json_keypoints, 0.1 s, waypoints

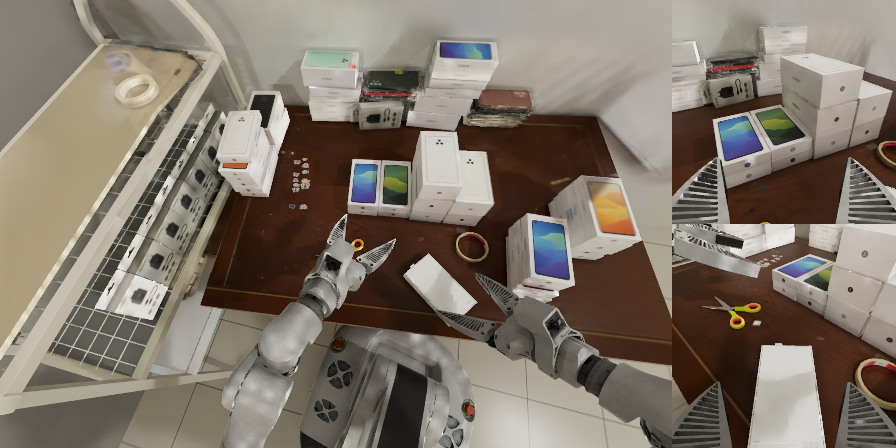R 351 -4 98, 35 68 -64, 89 -46 0, 119. L 398 244 144, 91 -9 -41, -11 -99 -2, 118. Base. Camera 132 162 756, 37 24 -90, 42 -91 -7
{"right": {"points": [308.7, -86.1, 174.7, 288.8, 27.6, 97.9, 412.3, -36.0, 97.4]}, "left": {"points": [289.5, 254.9, 192.8, 390.7, 174.9, 142.4, 406.1, 312.4, 144.9]}, "base": [0.0, 0.0, 0.000]}

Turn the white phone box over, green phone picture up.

{"right": {"points": [308.0, -85.7, 175.0, 289.2, 27.9, 97.9, 412.1, -36.6, 97.7]}, "left": {"points": [290.0, 254.6, 192.9, 392.1, 175.3, 143.1, 406.4, 312.8, 145.6]}, "base": [4.6, -0.6, -0.003]}
